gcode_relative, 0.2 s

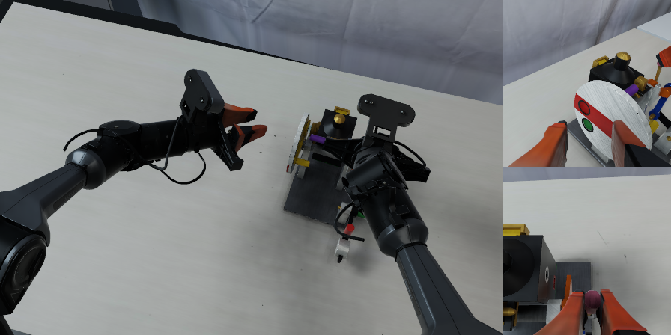R 481 -142 170, 64 -8 -76, -12 -99 1, 11. L 472 68 186, 56 -75 -35, -76 -64 14, 31. Camera 68 -32 895, 41 10 -91, 25 -97 0

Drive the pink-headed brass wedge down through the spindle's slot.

T1 G91 G1 X0.3 Y0.0 Z-1.4 A-0.1 B-0.4 C0.4 S0.0
T2 G91 G1 X0.0 Y0.0 Z0.0 A0.0 B0.0 C0.0 S31.9
